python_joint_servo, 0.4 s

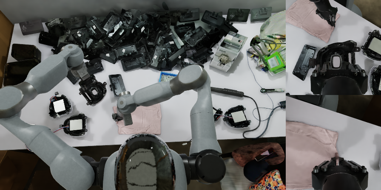R joints -161 -89 88 97 -12 4 -42, 293 154 15, -6 30 -95, -20 93 31, 9. L joints -41 -39 100 -86 -20 -27 72, 445 270 145, -22 -15 -96, -58 82 0, 45. Camera 0 0 1283, 34 -1 -94, -4 -100 -1
right.servo_j([-2.805, -1.545, 1.543, 1.685, -0.208, 0.072, -0.729])
right.gripper.move(0.009)
left.servo_j([-0.719, -0.687, 1.741, -1.496, -0.345, -0.476, 1.259])
left.gripper.move(0.045)

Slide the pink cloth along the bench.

right.servo_j([-2.742, -1.235, 1.567, 1.880, -0.297, 0.186, -0.489])
right.gripper.move(0.000)
left.gripper.move(0.000)
